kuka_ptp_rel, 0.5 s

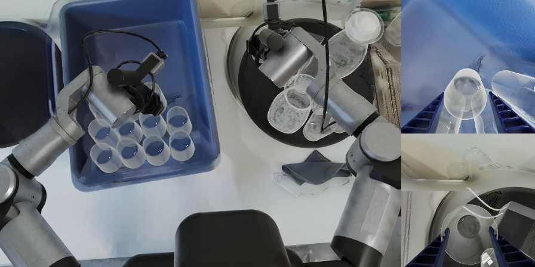R joints -82 -48 70 -67 -65 57 -46, 616 -198 110, 57 2 -82, 4 -100 0, 60. L joints -68 54 -53 -93 72 71 80, 484 119 111, 31 -28 -91, -68 -73 0, 67. Camera 120 12 1269, 21 -1 -98, -7 -100 0

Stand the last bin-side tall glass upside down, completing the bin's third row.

R: PTP_REL {A1 -4.90, A2 -3.43, A3 -2.50, A4 -3.92, A5 -3.96, A6 5.95, A7 0.04}
R: GRIP(19.4)
L: PTP_REL {A1 0.57, A2 5.84, A3 7.35, A4 -0.18, A5 12.69, A6 0.85, A7 3.08}
L: GRIP(67.1)
